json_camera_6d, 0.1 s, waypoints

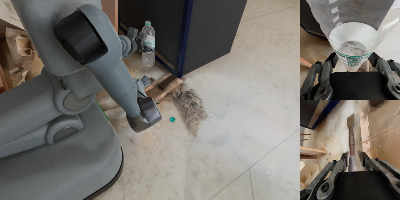R -84 -76 1355, -2 -3 100, 55 84 4, 32. L -6 -310 1220, 44 -18 88, 86 37 -35, 77. Camera 993, 0 -67 -74
{"right": {"position": [-0.084, -0.076, 1.355], "rotation": [0.836, -0.549, 0.000, 0.548, 0.835, 0.040], "gripper": 0.032}, "left": {"position": [-0.006, -0.310, 1.220], "rotation": [0.264, -0.909, -0.323, 0.858, 0.374, -0.351], "gripper": 0.077}}

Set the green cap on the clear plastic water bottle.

{"right": {"position": [-0.071, -0.063, 1.321], "rotation": [0.809, -0.586, -0.042, 0.588, 0.808, 0.032], "gripper": 0.033}, "left": {"position": [-0.006, -0.310, 1.220], "rotation": [0.263, -0.909, -0.325, 0.858, 0.374, -0.351], "gripper": 0.035}}
